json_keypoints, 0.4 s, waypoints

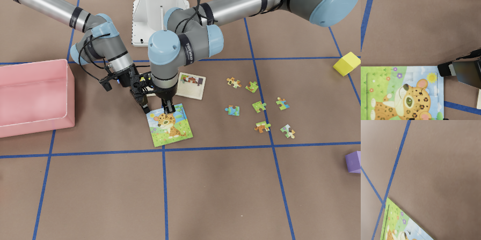R 443 -69 18, 60 38 -71, -60 -37 -71, 0. L 460 4 73, 0 0 -100, -97 -23 0, 39. Camera 849 2 815, -41 6 -91, 6 100 4
{"right": {"points": [371.6, -114.0, 102.4, 449.6, -64.9, 24.8, 437.3, -72.5, 10.3]}, "left": {"points": [459.4, 4.5, 193.4, 431.0, -2.5, 73.4, 488.3, 11.2, 73.4]}}

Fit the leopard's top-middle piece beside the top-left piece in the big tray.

{"right": {"points": [371.6, -114.3, 102.7, 449.3, -65.6, 24.7, 437.2, -73.1, 10.6]}, "left": {"points": [458.9, 4.5, 193.3, 449.3, 1.9, 73.3, 468.8, 6.6, 73.3]}}
